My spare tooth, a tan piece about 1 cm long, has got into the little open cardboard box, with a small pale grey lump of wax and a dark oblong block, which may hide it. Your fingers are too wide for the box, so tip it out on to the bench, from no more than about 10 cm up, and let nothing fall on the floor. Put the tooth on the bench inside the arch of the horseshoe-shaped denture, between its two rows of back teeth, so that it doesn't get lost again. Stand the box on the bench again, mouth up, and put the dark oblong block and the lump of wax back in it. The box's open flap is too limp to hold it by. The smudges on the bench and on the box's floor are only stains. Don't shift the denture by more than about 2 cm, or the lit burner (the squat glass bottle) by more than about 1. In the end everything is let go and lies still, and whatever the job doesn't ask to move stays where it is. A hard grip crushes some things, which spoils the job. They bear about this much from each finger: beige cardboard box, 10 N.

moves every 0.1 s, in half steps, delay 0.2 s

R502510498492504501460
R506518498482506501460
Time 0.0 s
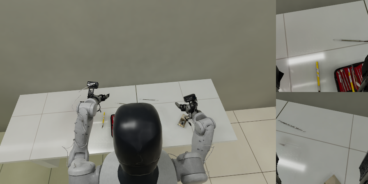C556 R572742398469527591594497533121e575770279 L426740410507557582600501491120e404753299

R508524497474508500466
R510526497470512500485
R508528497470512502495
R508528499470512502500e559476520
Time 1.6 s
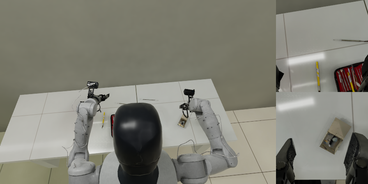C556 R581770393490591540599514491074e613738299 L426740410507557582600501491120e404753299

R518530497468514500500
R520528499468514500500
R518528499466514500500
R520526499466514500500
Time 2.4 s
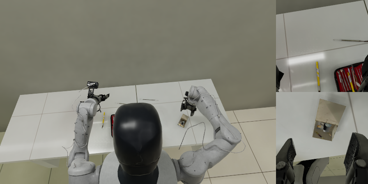C556 R585784390491599494594506468074e613715319 L426740410507557582600501491120e404753299

R506506500490504499500
R504510498488504499500
R506512498486504499500
R506510500486506501500
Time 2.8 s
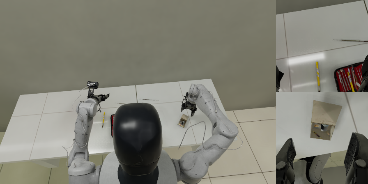C556 R587786390491598485593503463074e610710325 L426740410507557582600501491120e404753299

R508510501488506499500
R506506500492504497500
hold
hold
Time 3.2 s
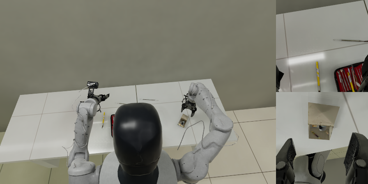C556 R588789390490597476592500460074e606707330 L426740410507557582600501491120e404753299

hold
hold
R493510489494504506500
R487522479485508509500
R486536469477512508500
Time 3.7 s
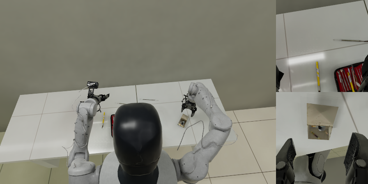C556 R587789390489596475591500459074e604707331 L426740410507557582600501491120e404753299

R486538469475514508500
R497528480484510505500
R503526486490504501500
R497526486490502503500
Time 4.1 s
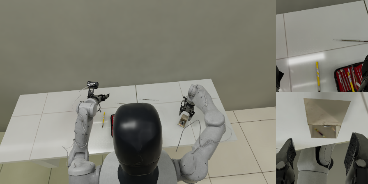C556 R583795384479590463587501451074e599707336 L426740410507557582600501491120e404753299

R495528484490500503500
R503524488492500501500
R503520490494500502500
R505516490494500498500
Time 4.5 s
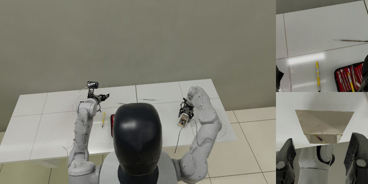C556 R582800382474587457587501450074e593708340 L426740410507557582600501491120e404753299

R501514490494500500500
R501514492
R505516492494500500500
R500512494e469504514
